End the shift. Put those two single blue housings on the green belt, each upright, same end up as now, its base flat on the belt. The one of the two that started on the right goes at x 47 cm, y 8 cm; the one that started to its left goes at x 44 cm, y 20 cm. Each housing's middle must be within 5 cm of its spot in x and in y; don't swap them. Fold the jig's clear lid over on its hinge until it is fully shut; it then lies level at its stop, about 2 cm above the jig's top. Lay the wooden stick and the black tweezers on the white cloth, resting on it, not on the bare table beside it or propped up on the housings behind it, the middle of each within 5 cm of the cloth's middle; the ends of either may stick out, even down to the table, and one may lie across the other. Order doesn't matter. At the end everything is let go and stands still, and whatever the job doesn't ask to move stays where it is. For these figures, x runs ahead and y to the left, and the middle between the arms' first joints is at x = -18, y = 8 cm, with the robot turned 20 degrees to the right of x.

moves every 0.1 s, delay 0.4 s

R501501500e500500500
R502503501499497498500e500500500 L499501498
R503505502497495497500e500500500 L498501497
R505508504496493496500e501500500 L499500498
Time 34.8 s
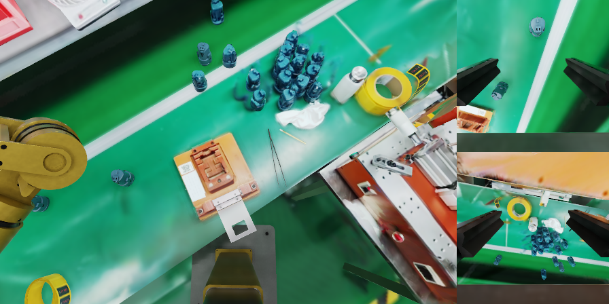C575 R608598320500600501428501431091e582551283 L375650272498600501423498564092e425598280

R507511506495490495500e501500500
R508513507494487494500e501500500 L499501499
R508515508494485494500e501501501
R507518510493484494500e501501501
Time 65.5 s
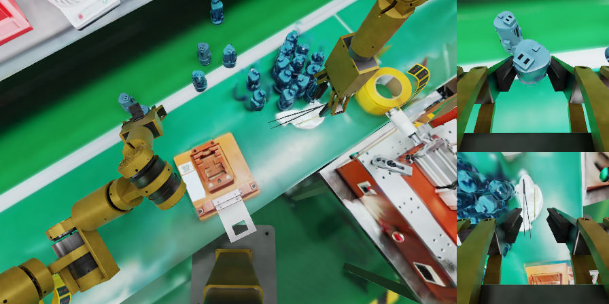C575 R556664324500600500531500405039e600538282 L436681331475579556591500541042e413642246

L502508525
L500516511
L500518503
L499514500
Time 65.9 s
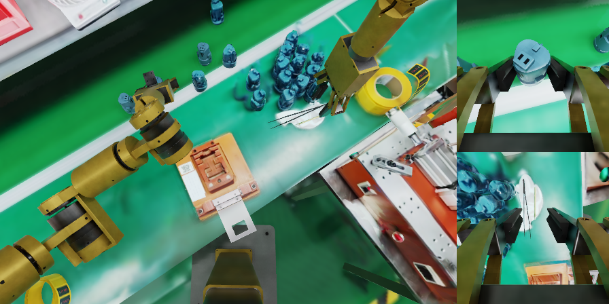C575 R556664324500600500531500405039e600538282 L443682352480579558594499534042e414634258

L499508499500500500520
L499502499500500500520e495499503
L499500500500500500517e495498504
hold
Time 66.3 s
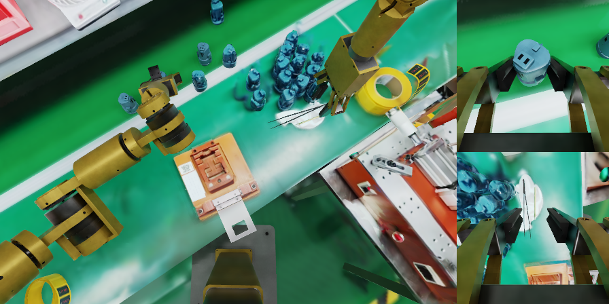C575 R556664324500600500531500405039e600538282 L444687358480579558594500533042e414632261

hold
hold
hold
hold
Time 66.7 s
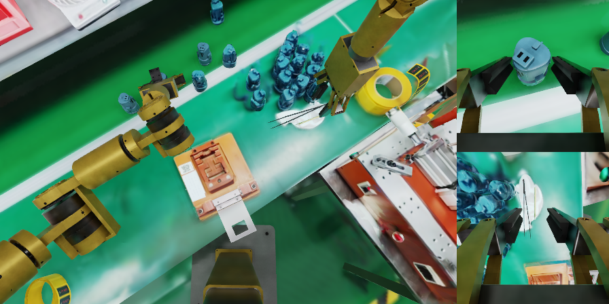C575 R556664324500600500531500405039e600538282 L443689357480579558595500532060e412632261

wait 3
L502491493
L505482486
L510469477
L514457469
L519462466499500499500
L521469465498500498500e515489503
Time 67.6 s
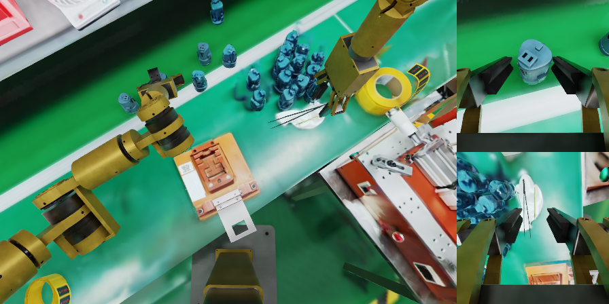C575 R556664324500600500531500405039e600538282 L443686356480579558594500533060e413632261

L528481459493500496500e518486503
L531488454489500495500
L535491450488500494500
L537492448488499494500
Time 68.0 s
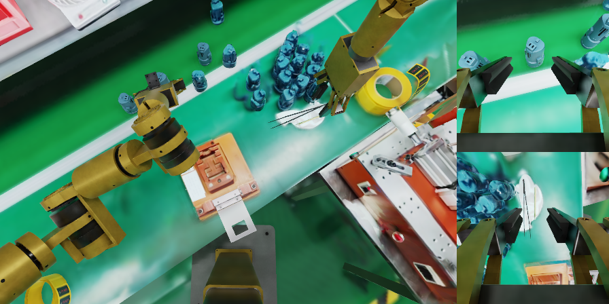C575 R556664324500600500531500405039e600538282 L448672342479580556594501534060e418630260

L537493447488499494500
L537493448488500494500
L534493451488500495500
L533492451488500495500
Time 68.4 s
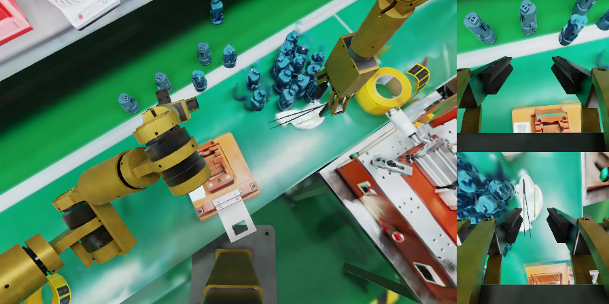C575 R556664324500600500531500405039e600538282 L460667321484589542594500535060e428624259

L532491452489500495500
L531492453489499495500
L531494451488499495500
L531495450487500495500
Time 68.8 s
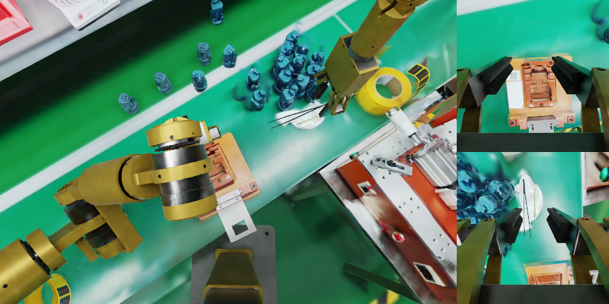C575 R556664324500600500531500405039e600538282 L475665297492597523593499537060e433616262

L529499451488500495508
L528503451488499494508
L523509453488499495520
L520514454489499495516e498509497
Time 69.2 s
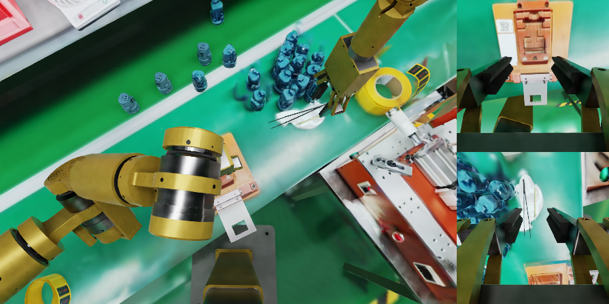C575 R556664324500600500531500405039e600538282 L489663274499600504592499539060e435607266

L514516465491499496518
L509516476492499498510
L506521481496500499506
L505526485e494507500
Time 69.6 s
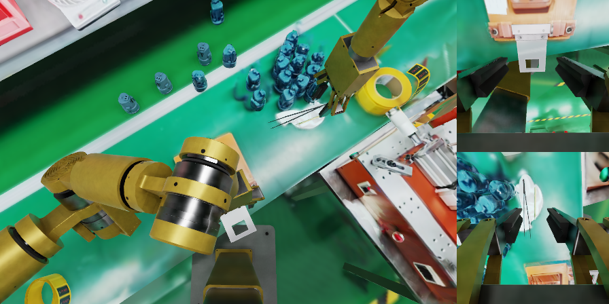C575 R556664324500600500531500405039e600538282 L500665253507599485591499540076e436605267

L502525489e493501504
L500521498
L499511499
L499503499
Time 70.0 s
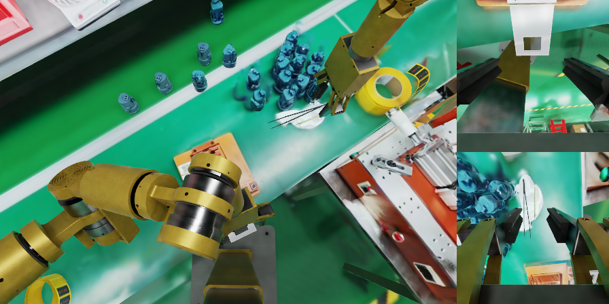C575 R556664324500600500531500405039e600538282 L504672243511597477591500542089e435610265

hold
hold
hold
L501509500
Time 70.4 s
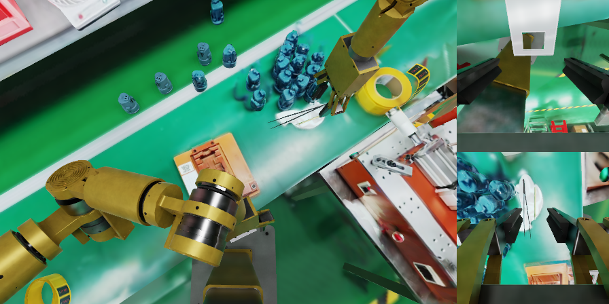C575 R556664324500600500531500405039e600538282 L505680240511597477591500541089e433612265

L503518501500499500500
L502522499
L501523496e497503500
L501520495e497500502
L500518498
L500510499500500501495
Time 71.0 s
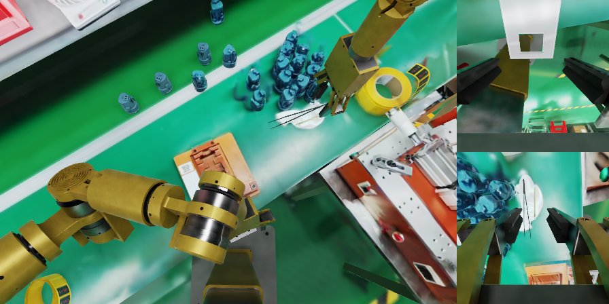C575 R556664324500600500531500405039e600538282 L506684240511597477591499542089e432613264

L499503499499500501495
L500500500500500500495
L500500500500500500495
L500500500500500500495
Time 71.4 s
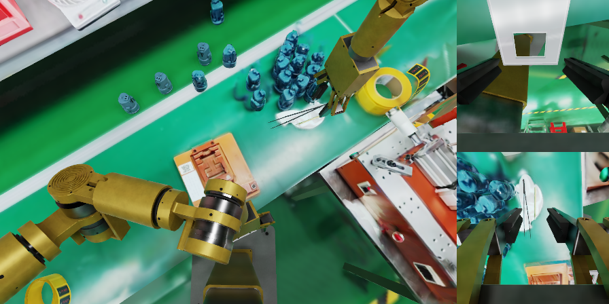C575 R556664324500600500531500405039e600538282 L507692239511597477591500542089e431615264

L500500500500500500495
L500500500500500500495
L500500500500500500495
L500500500500500500495
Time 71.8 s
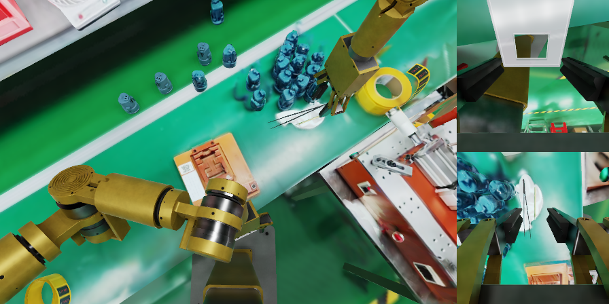C575 R556664324500600500531500405039e600538282 L507693239510597477591500542082e431615264

L500500500500500500495
L500500500500500500495
L500500500500500500495
L500500500500500500508
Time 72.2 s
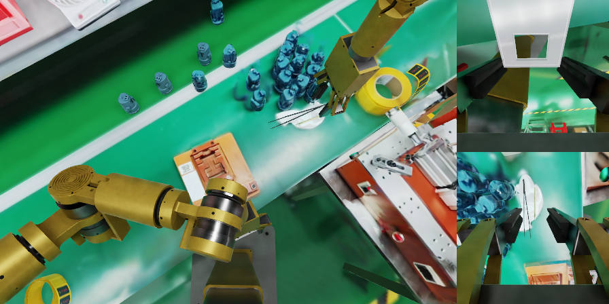C575 R556664324500600500531500405039e600538282 L507693239510597477591501542076e431615264

hold
hold
hold
L501488499
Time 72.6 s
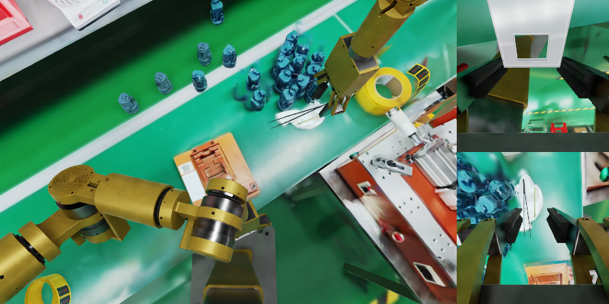C575 R556664324500600500531500405039e600538282 L506693239510597477591501542076e431615264

L501476498
L500465502
L498460506
L496460514
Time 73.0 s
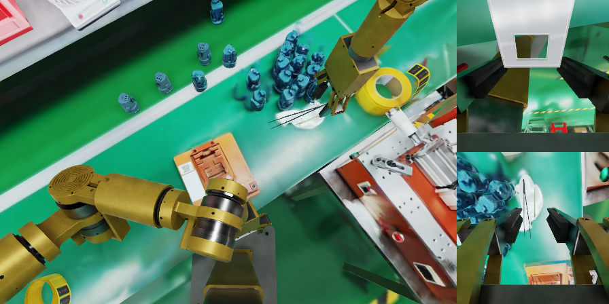C575 R556664324500600500531500405039e600538282 L507692239510597477591501542076e432614264

L494462519e494469520
L490466526e489469522
L487470534
L485477536
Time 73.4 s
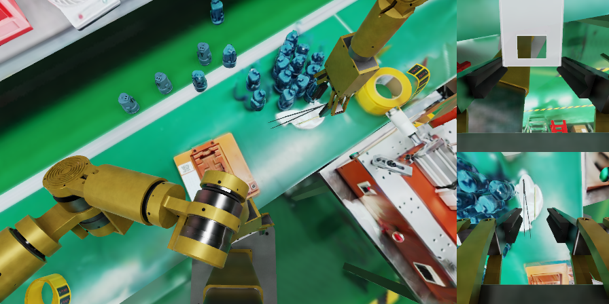C575 R556664324500600500531500405039e600538282 L506680239510597476591500542076e433609266

L484483538
L483491540
L482498540
L481506539
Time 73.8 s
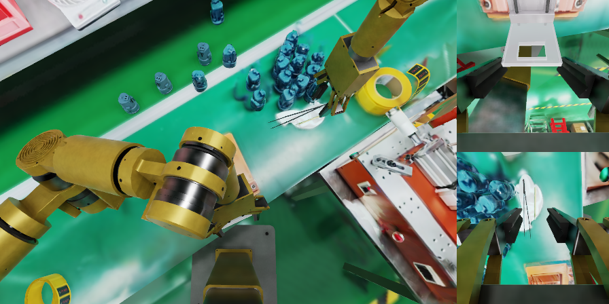C575 R556664324500600500531500405039e600538282 L501664249510597476591500541076e429597275

L482512538
L483519535
L484525531
L487528524
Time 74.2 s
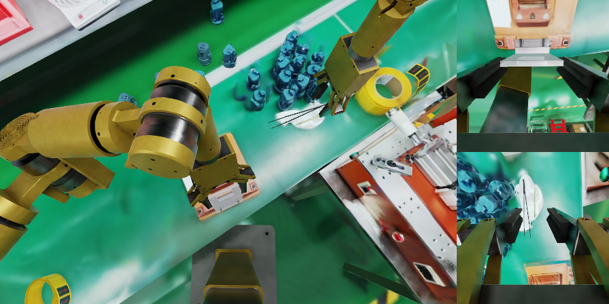C575 R556664324500600500531500405039e600538282 L494662266510597477591500541075e423594279

L490529518
L493524511
L496519506
L498515504
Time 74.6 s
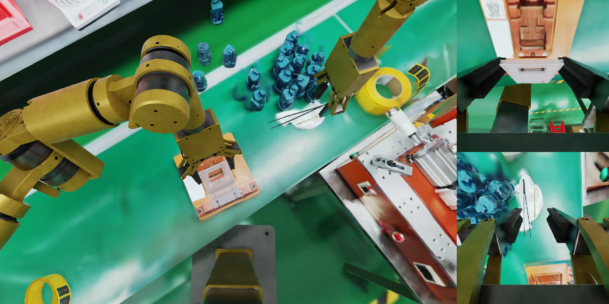C575 R556664324500600500531500405039e600538282 L487670280510597477591500541076e417596281

L498514503
L499508501
L499503500
hold
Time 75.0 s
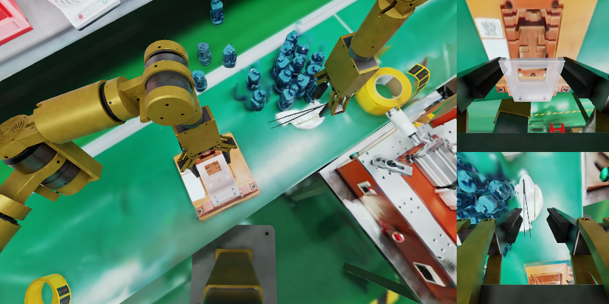C575 R556664324500600500531500405039e600538282 L485679285510597477591500542076e415600281

hold
L500500499500500500515
L500500499500500500515
L500500500500500500512
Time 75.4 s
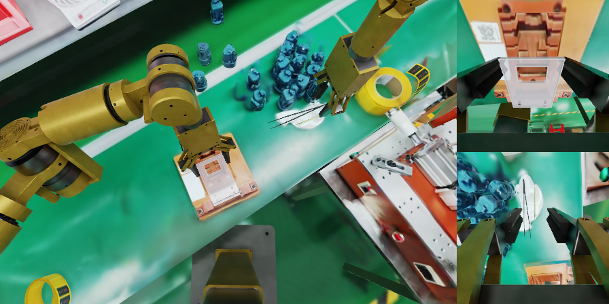C575 R556664324500600500531500405039e600538282 L485682286510597477591500542076e415601280

hold
hold
hold
hold
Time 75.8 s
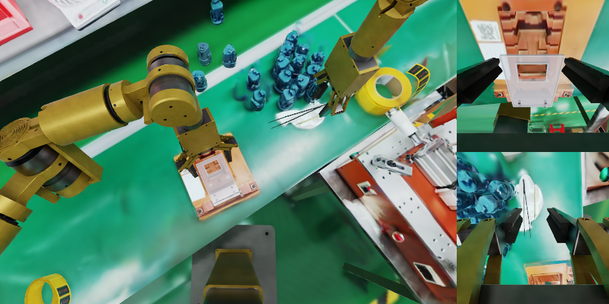C575 R556664324500600500531500405039e600538282 L485682285510597477591500542089e415601280

L499488503
L497475505
L503465498
L508459489
L508468488
L507478490
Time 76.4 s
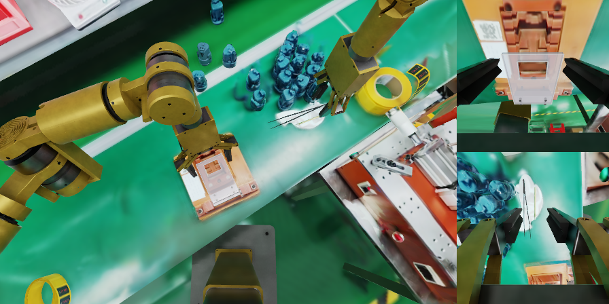C575 R556664324500600500531500405039e600538282 L484679286510597476591500541090e415600281

L504490495
L502497499
hold
hold
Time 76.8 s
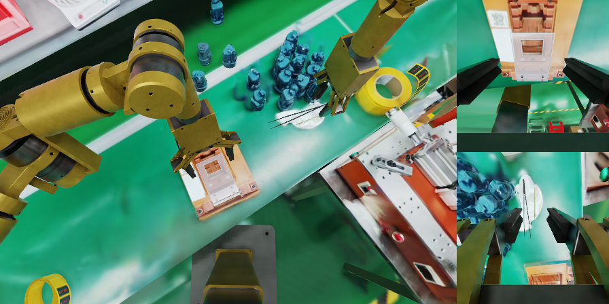C575 R556664324500600500531500405039e600538282 L486665282510597477591500542090e416593282

hold
hold
hold
hold
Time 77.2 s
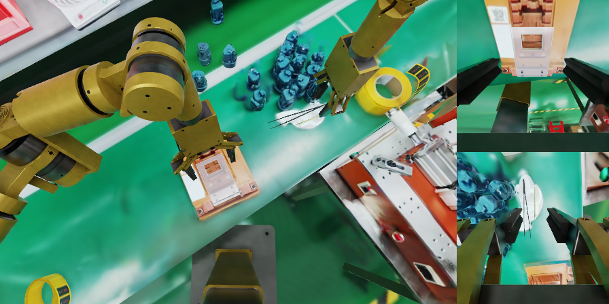C575 R556664324500600500531500405039e600538282 L487663281511597477591500542090e417592282

hold
hold
hold
hold
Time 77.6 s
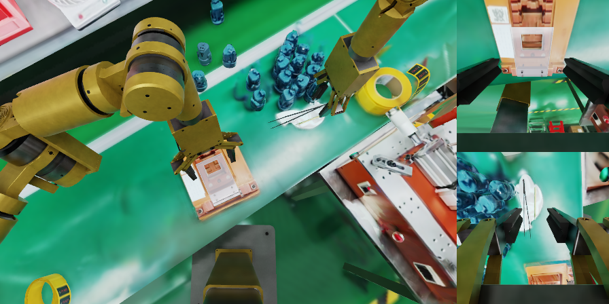C575 R556664324500600500531500405039e600538282 L487663281511597477591500542090e417592282

hold
hold
hold
hold
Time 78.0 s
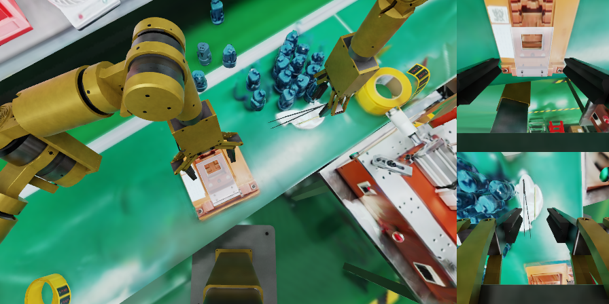C575 R556664324500600500531500405039e600538282 L487663281511597477591500542090e417592282

done
